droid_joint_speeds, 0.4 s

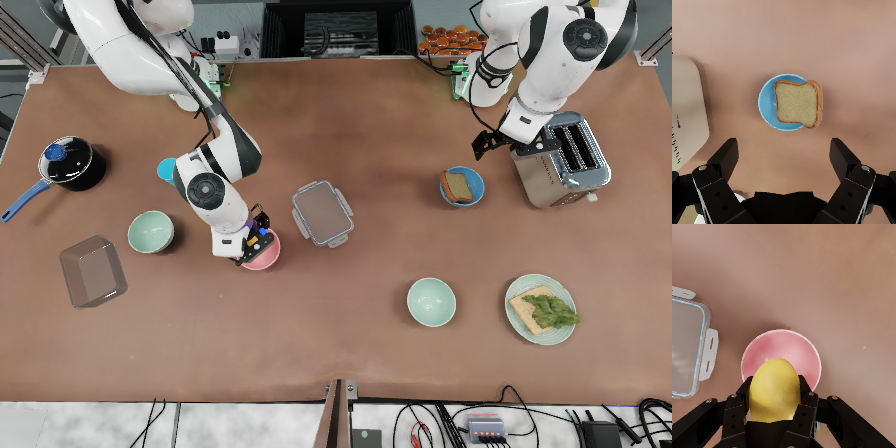R joints 14 31 13 -98 -9 128 -11, 598 -230 128, 0 0 -100, 68 -73 0, 54. L joints 11 -23 -27 -141 -11 121 -19, 410 407 273, 0 1 -100, 17 -99 -1, 88. Camera 859 21 1038, -32 -2 -95, 0 100 -2

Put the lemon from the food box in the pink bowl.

[0.01, 0.18, -0.04, -0.04, -0.05, 0.23, 0.01, 0.83, 0.00, 0.00, 0.00, 0.00, 0.00, 0.00, 0.00, 0.01]
